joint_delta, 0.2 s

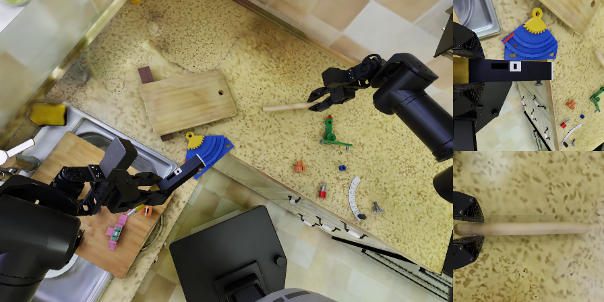R joints -73 -54 89 -51 -19 3 67, 525 -445 34, 7 25 -96, 97 -23 1, 19. L joints -73 58 -73 -104 54 59 -54, 413 139 151, -15 -62 -77, -89 -26 38, 32. Camera 363 79 799, 13 -20 -97, -36 -92 14

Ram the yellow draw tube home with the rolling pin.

R507505501509499493496481 L500500500500500500500468
